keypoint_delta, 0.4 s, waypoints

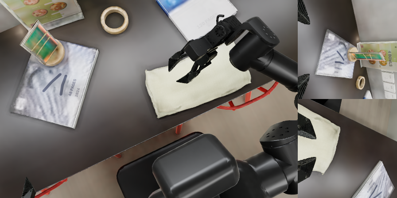R 87 1050 254, -54 76 -36, -59 -4 80, 40. L -390 933 -60, -2 57 82, 100 -1 3, 95. Camera 1159, 0 99 16, 100 0 0

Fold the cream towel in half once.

R425497466574542541548533496
